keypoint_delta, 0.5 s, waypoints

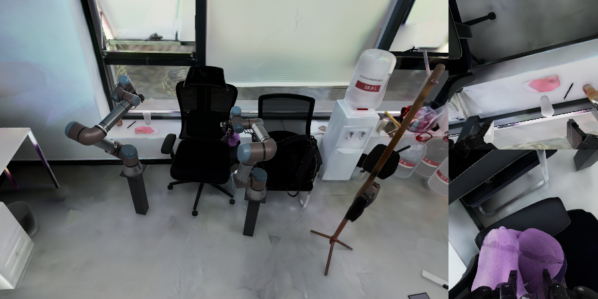R 135 1508 1811, -5 97 24, -48 19 -86, 33. L -636 1343 2002, 7 88 47, -98 -2 18, 87. Camera 1932, 4 68 74, 100 -5 0

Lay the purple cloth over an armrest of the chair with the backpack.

R713524541488518418538499468
